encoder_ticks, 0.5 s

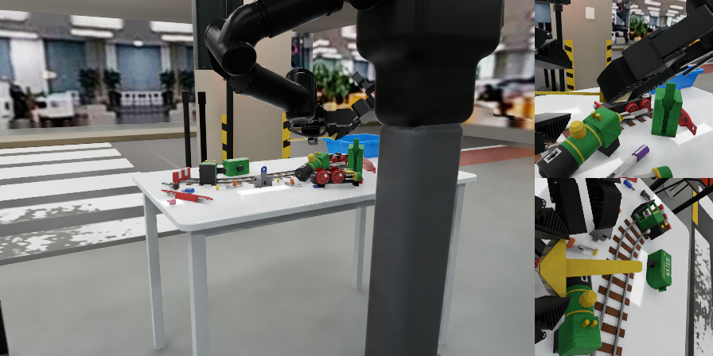R joints 93 -130 -45 -130 -95 -17 -32, 374 -16 176, 53 59 -61, 52 -80 -31, 60. L joints -32 64 -89 -132 -39 34 7, 376 49 182, 70 -63 -33, -30 16 -94, 45. Camera -729 828 344, 86 -46 -23, -47 -88 0
3111,573,1536,569,962,1852,1683,60,1683,2780,1036,544,1608,2439,2122,45

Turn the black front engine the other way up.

3098,623,1569,562,1024,1869,1731,18,1675,2785,1041,526,1633,2441,2074,58
